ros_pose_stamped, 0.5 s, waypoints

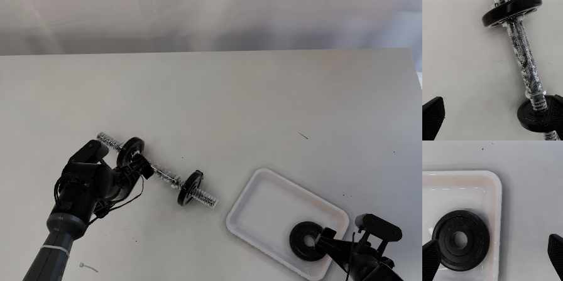R 226 -248 105, 46 -11 -88, -46 -88 -13, 100. L 361 229 151, 34 -8 -94, 58 -77 27, 100. Camera 68 32 953, 45 1 -89, -2 -100 -2
right_pose: {position: {x: 0.2255, y: -0.2477, z: 0.1050}, orientation: {x: -0.938, y: 0.247, z: -0.244, w: 0.006}}
right_gripper: {position: 0.0998}
left_pose: {position: {x: 0.3609, y: 0.2285, z: 0.1509}, orientation: {x: 0.929, y: 0.325, z: 0.147, w: 0.095}}
left_gripper: {position: 0.0998}

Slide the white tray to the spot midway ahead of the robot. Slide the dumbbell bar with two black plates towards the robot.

right_pose: {position: {x: 0.2358, y: -0.2382, z: 0.0757}, orientation: {x: -0.933, y: 0.290, z: -0.202, w: -0.064}}
left_pose: {position: {x: 0.4399, y: 0.1914, z: 0.1134}, orientation: {x: 0.869, y: 0.481, z: 0.083, w: 0.079}}
